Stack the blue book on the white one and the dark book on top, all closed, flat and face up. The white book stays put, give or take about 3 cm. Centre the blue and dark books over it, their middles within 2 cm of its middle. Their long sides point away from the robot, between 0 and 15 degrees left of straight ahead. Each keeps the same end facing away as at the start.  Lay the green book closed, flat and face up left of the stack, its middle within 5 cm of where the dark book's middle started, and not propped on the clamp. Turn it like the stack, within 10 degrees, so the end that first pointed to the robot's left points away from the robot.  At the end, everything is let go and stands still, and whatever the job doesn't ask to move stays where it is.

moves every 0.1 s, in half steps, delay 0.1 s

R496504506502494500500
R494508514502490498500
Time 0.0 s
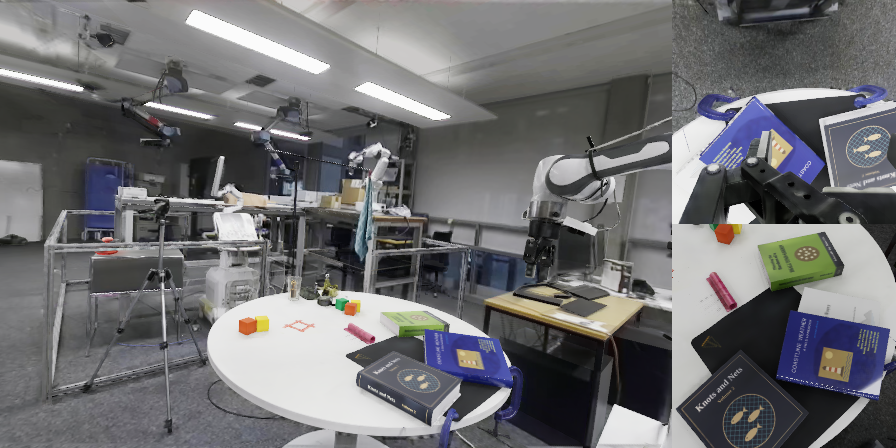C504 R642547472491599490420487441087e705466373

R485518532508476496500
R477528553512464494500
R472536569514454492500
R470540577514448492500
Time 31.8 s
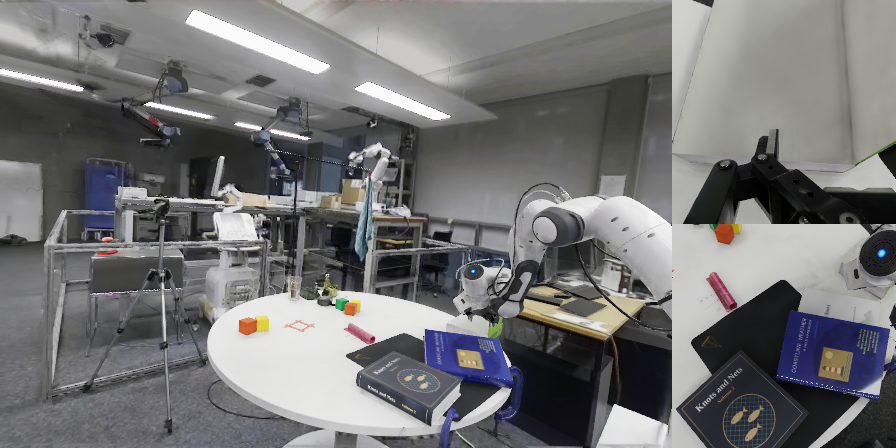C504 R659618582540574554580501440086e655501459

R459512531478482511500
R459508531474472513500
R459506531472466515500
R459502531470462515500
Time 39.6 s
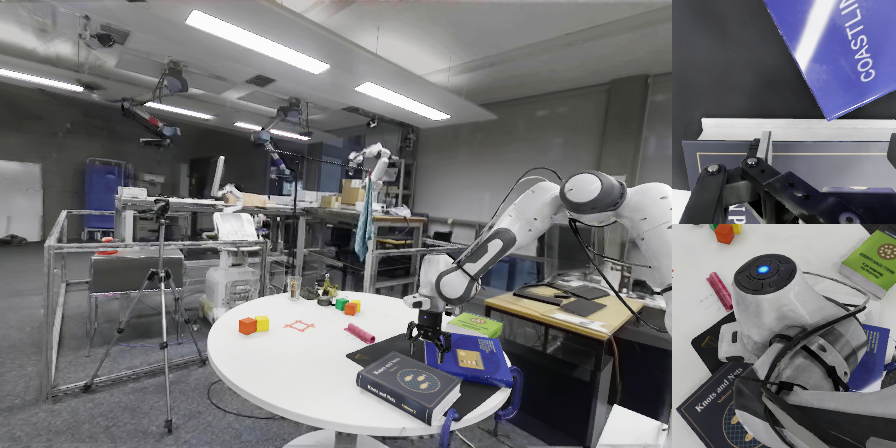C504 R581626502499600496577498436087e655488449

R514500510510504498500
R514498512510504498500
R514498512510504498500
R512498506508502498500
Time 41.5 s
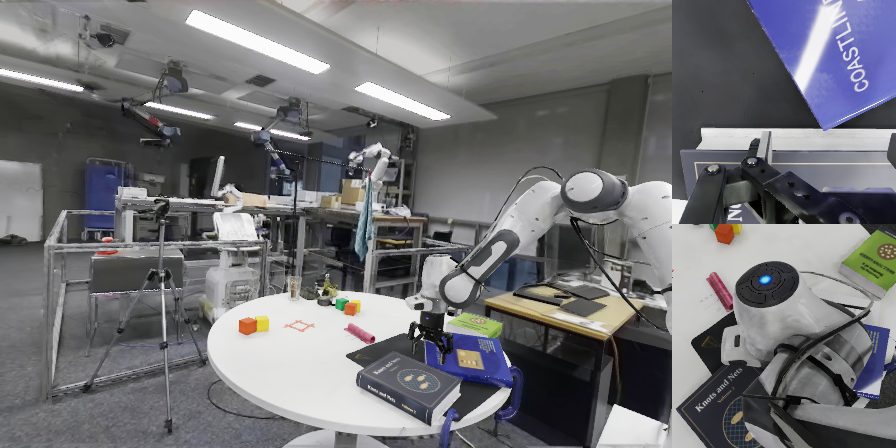C504 R583626504500600501576500435087e655487448

R496550504
R494560504
R484550498498498502500
R472536495498496502500
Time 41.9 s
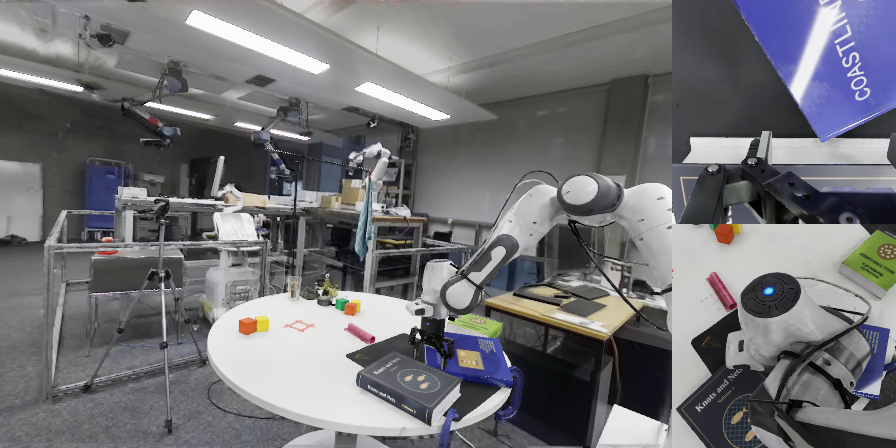C504 R584631503501600501576500435087e654489449

R460520491498494502500
R454512491500492502500
R448510489500490502500
R439512480498488502500
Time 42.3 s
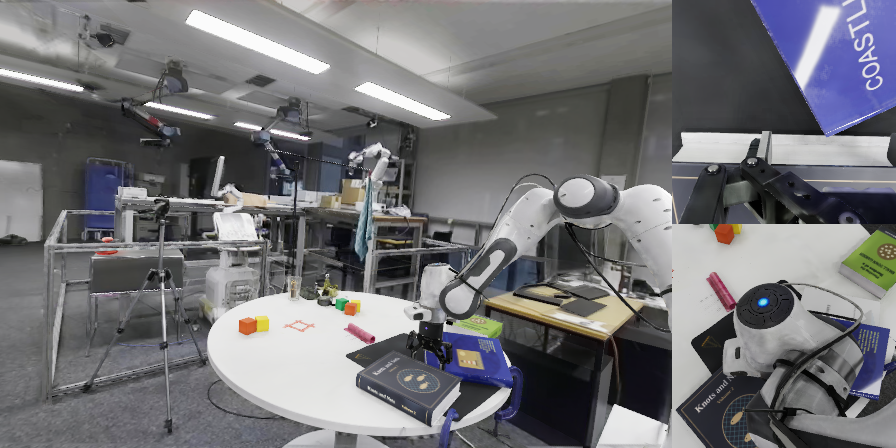C504 R582632501501600501578500437087e652490449

R425514464496484502500
R413518452496480502500
R404520441494478502500
R398520433494476500500
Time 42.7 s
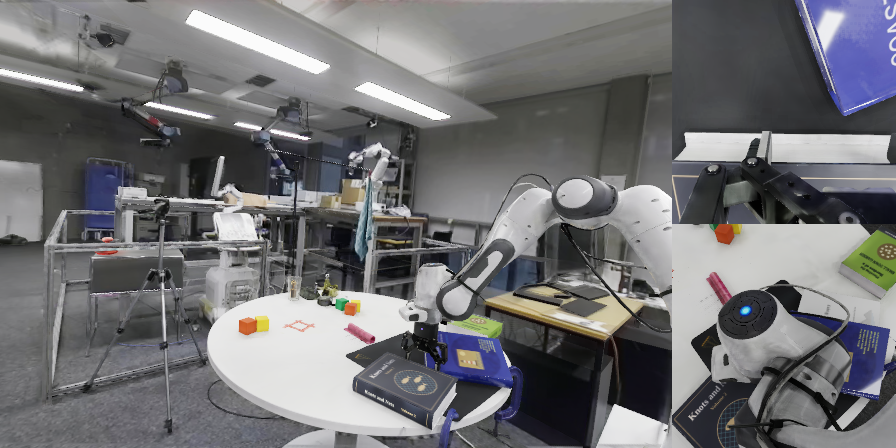C504 R575632499501600503582501443087e649491448

R398520427492476500500
R400520425492476500500
R404520423492476502500
R408520421492474502500
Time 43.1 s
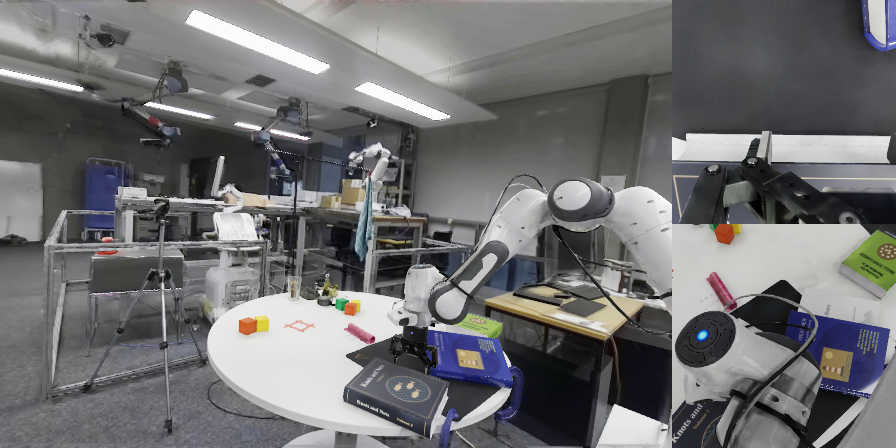C504 R565633491501600504588501452087e644493446

R414518422492476502500
R422518428492478500500
R432518434492480500500
R447518449492486500500
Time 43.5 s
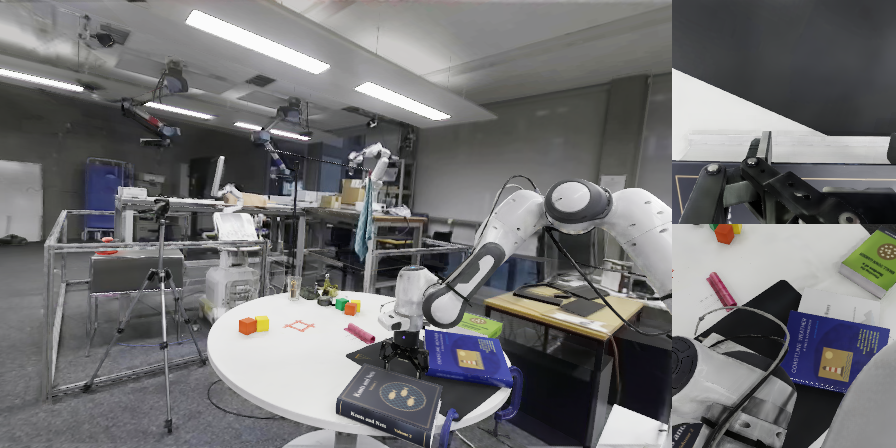C504 R557633483500600504592501460087e641494445

R451516453490486500500
R455516457490488500500
R455516457490488500500
R455516457492488502500
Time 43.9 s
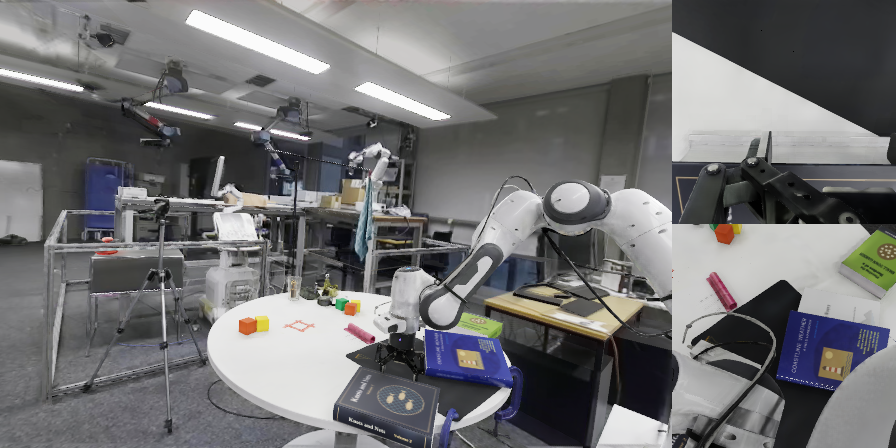C504 R554633480501600504593501463087e639495444

R455516455492488502500
R455516455492488500500
R455516455492488500500
R457518457490490500500
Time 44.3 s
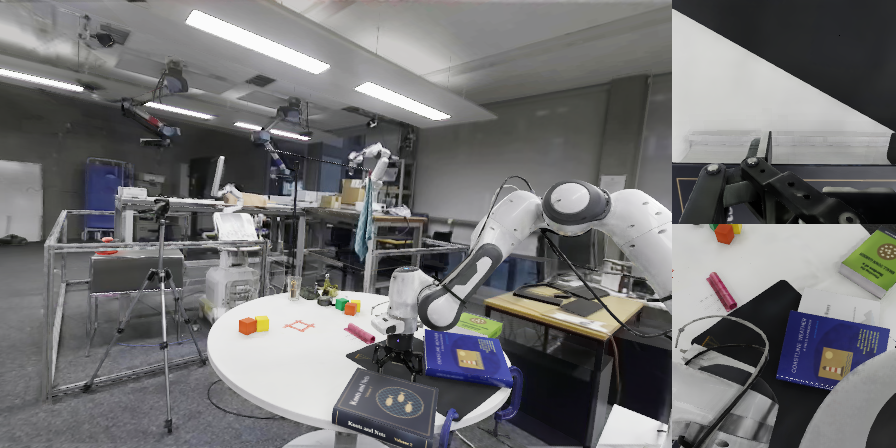C504 R552633478501600504594501466087e638495444

R463518463490492500500
R467518467490494500500
R469518469490494502500
R471518469490494502500
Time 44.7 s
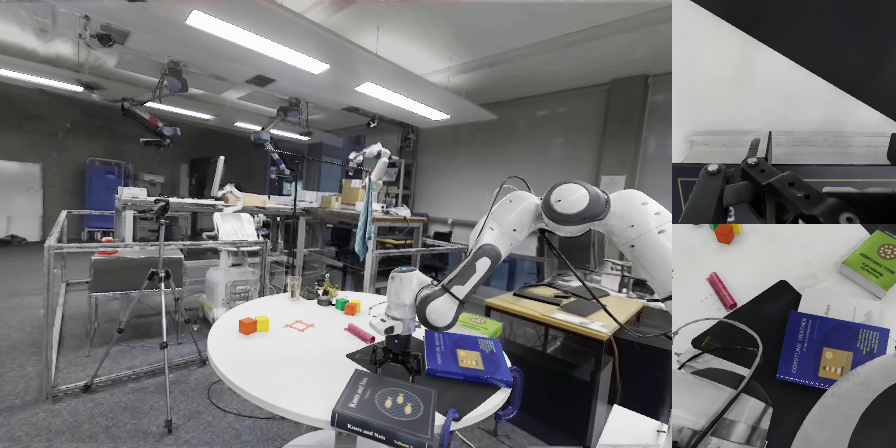C504 R551633477501600504594501467087e638496444

R471518469490494502500
R471518469490494502500
R471518469490494502500
R471518469490494502500
R477514479490494502500
R486510490490494502500
R500502506494498502500
R517492524496504502500
R531484527506518500500
R541474525514530500500
R547468519522538499500
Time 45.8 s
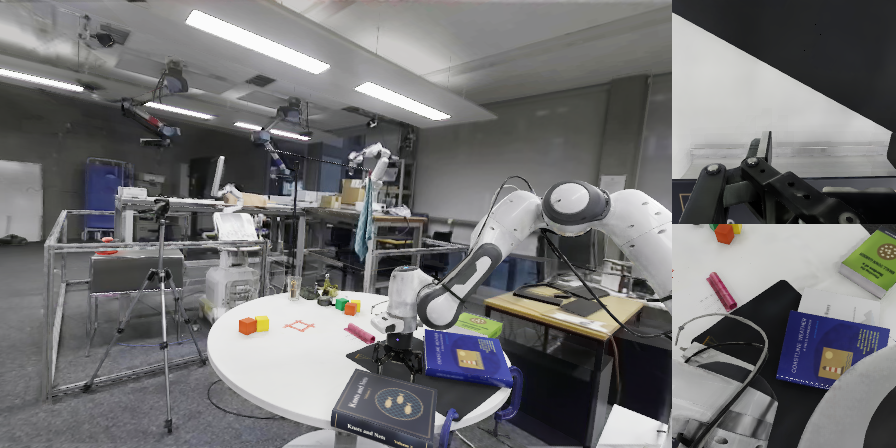C504 R554632481501600506592502461087e639494443

R550462511528542499500
R550460507530544497500
R552458505530544497500
R552458507530544499500
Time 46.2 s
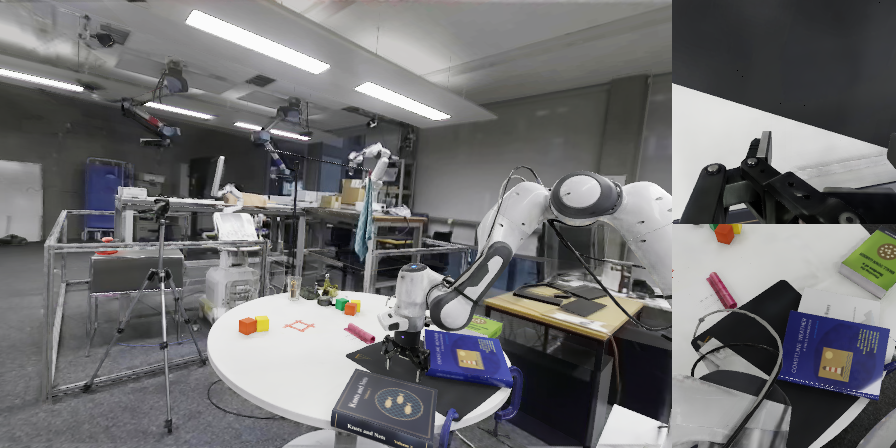C504 R560627484505598520581508442087e639488436

R554460509530546499500
R554464511530546499500
R556464510530546499500
R558466510530546497500
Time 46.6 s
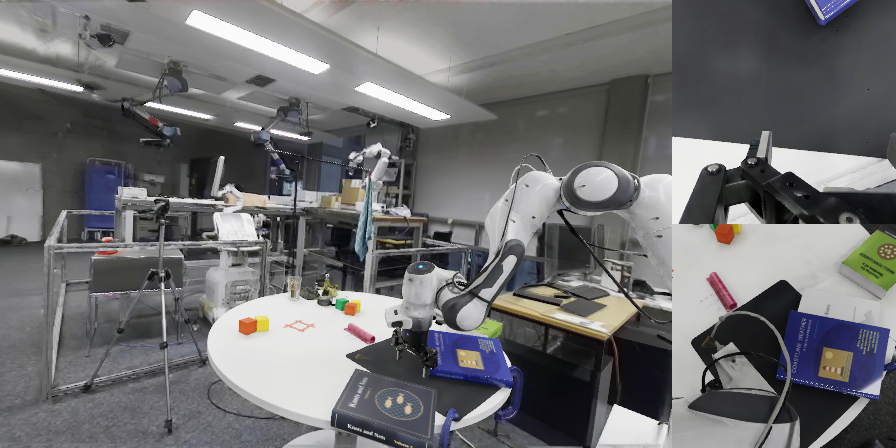C504 R567622486511594533565519426087e639483428

R560466512530546495500
R566470514528544499500
R570474516528544503500
R585482520526542509500
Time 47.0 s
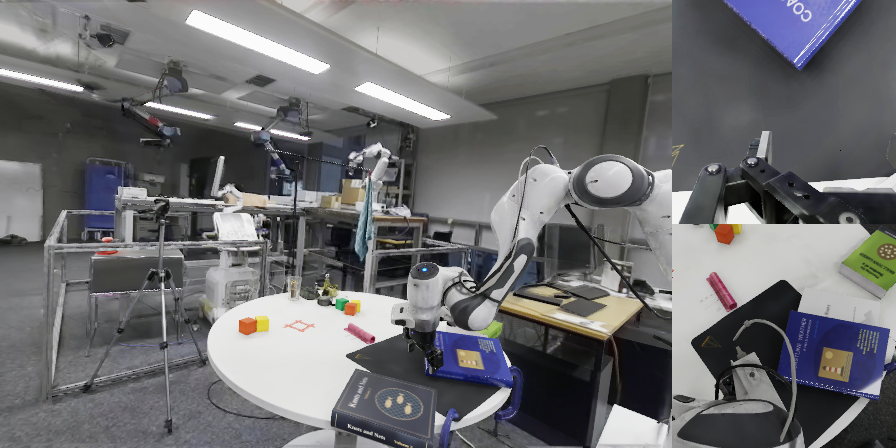C504 R575618488519588543546531417087e639479423

R597488521526540513500
R603496521524536517500
R601502517523532523500
R584504512517524522500
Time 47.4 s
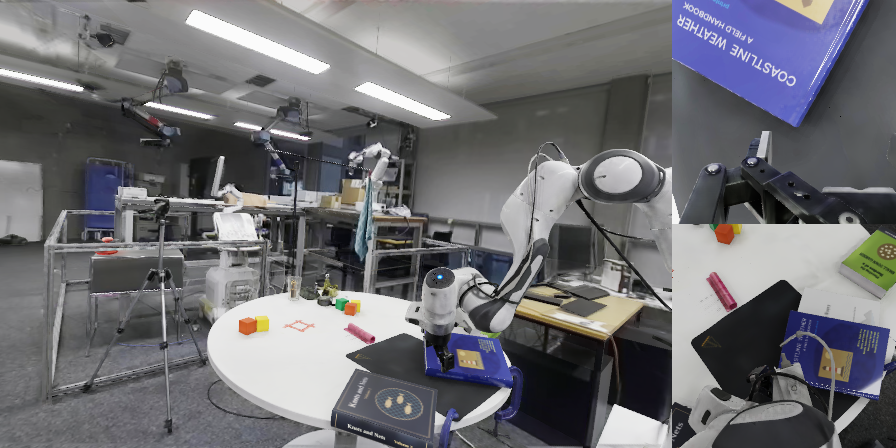C504 R589618492521583551526546415087e642476421

R582504510515522522500
R582504514517522524500
R576504514517520522500
R578506516517520524500
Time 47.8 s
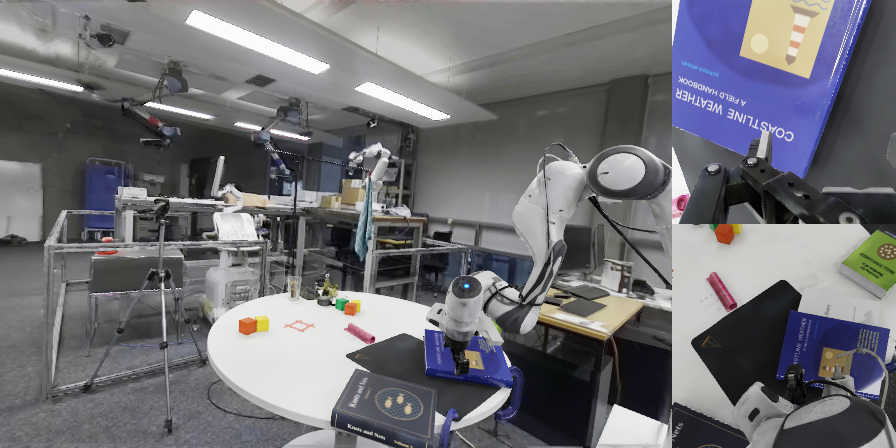C504 R602619495517581556510555417087e646474420

R575508518517520524500
R565506518515518520500
R551510521512516518500
R535514525510512514500
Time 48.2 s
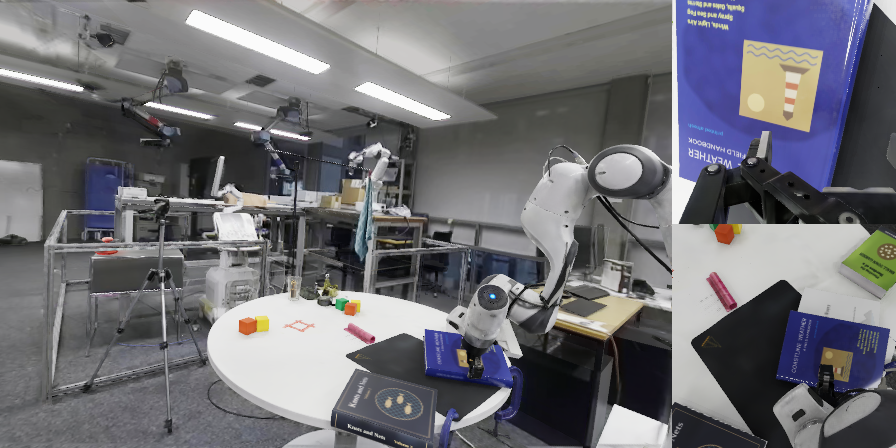C504 R613621497515578560495562421087e648473421

R525516527508508512500
R517516526506506508500
R511520526502504504500
R505524526502502502500
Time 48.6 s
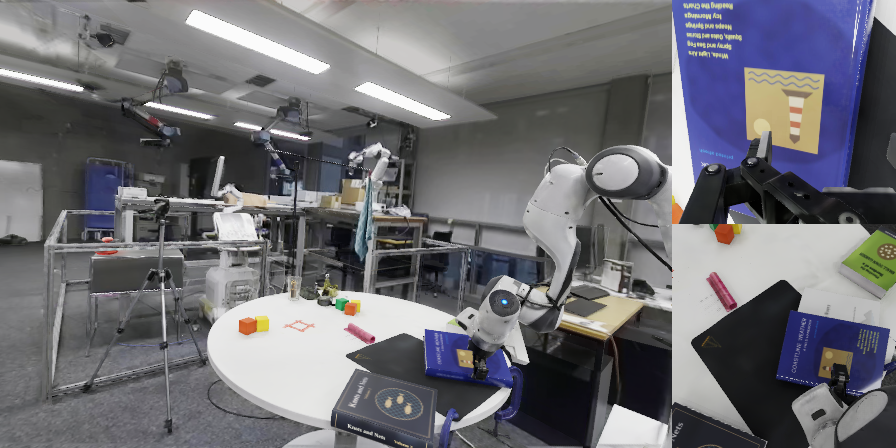C504 R617622498513577562488564424087e648474422

R501526528
R497526532502500502500
R495526536
R493528538502500502500
